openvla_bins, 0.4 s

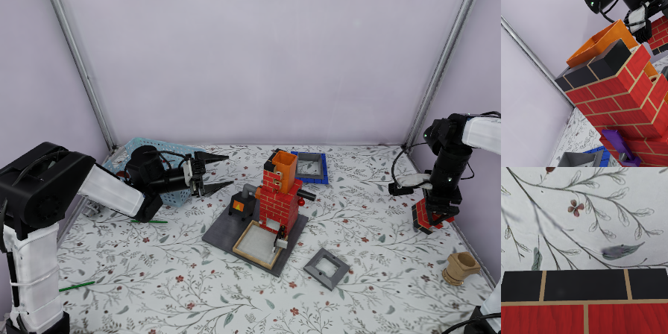R 466 110 752, 10 79 61, 32 -60 73, 74. L -61 9 724, 98 -18 9, 19 96 -19, 61. Camera 678, -1 -77 -64

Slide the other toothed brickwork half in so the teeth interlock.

106 125 126 149 90 167 167 128 128 128 128 128 128 170
